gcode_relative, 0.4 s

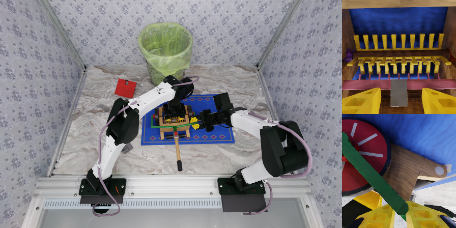R 277 -109 86, 14 73 -66, -90 -19 -40, 10. L 311 -15 79, -5 -1 -100, 8 -100 1, 40. Camera -112 -2 853, 50 0 -87, 0 -100 -1

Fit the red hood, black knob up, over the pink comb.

T1 G91 G1 X0.0 Y0.0 Z0.0 A0.0 B0.0 C0.0 S0.0
T2 G91 G1 X4.0 Y9.2 Z47.5 A-2.5 B-1.5 C1.8 S39.6
